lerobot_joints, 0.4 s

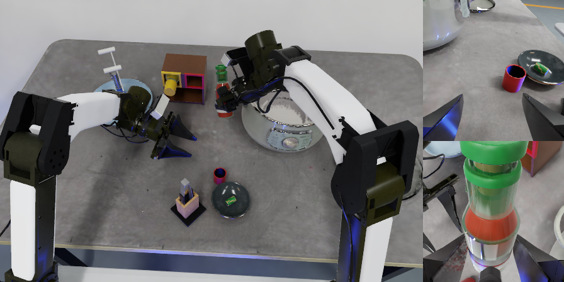R joints 22 115 106 -50 -22 -8, 442 -46 165, 26 54 -80, 66 -71 -26, 42. L joints -15 127 86 -40 67 72, 374 40 70, -19 -91 -37, -98 15 15, 54. Camera -78 -30 726, 58 2 -81, 5 -100 1
{"right_j1.pos": 22.4, "right_j2.pos": 114.8, "right_j3.pos": 106.3, "right_j4.pos": -49.6, "right_j5.pos": -22.3, "right_j6.pos": -7.8, "right_grip.pos": 48, "left_j1.pos": -14.5, "left_j2.pos": 126.7, "left_j3.pos": 86.4, "left_j4.pos": -40.2, "left_j5.pos": 67.0, "left_j6.pos": 72.3, "left_grip.pos": 61}

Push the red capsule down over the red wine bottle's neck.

{"right_j1.pos": 19.7, "right_j2.pos": 120.8, "right_j3.pos": 120.2, "right_j4.pos": -59.3, "right_j5.pos": -31.2, "right_j6.pos": -12.3, "right_grip.pos": 0, "left_j1.pos": -17.9, "left_j2.pos": 136.4, "left_j3.pos": 99.1, "left_j4.pos": -63.1, "left_j5.pos": 67.8, "left_j6.pos": 98.9, "left_grip.pos": 62}
